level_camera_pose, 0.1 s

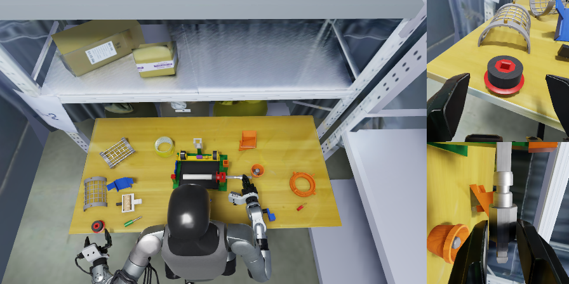R 158 993 341, -16 28 95, -9 -96 27, 22. L -460 1066 114, -38 22 90, 92 -2 40, 70. Camera 1116, 2 89 46, 100 -2 0
R539748335484528595491404527022 L385767278462522590592498540070

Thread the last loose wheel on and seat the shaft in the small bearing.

R539748335483528595491404527000 L384768275460526588591500542071
